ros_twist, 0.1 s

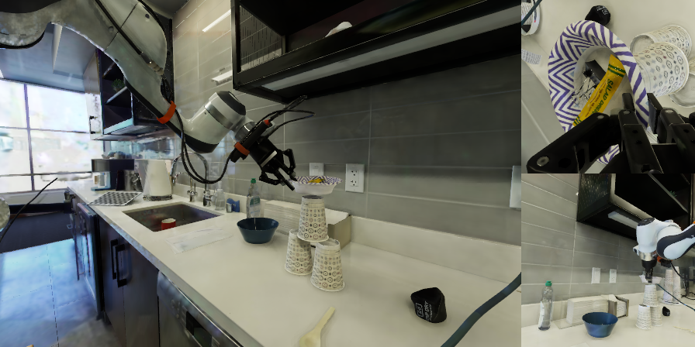R 627 -118 266, 30 -63 -71, -31 64 -70, 13. Camera 118 -462 346, 73 68 -8, 68 -73 0

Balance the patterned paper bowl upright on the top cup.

twist: {linear: {x: -0.001, y: 0.000, z: -0.018}, angular: {x: 0.00, y: 0.03, z: -0.02}}
gripper: {position: 0.013}
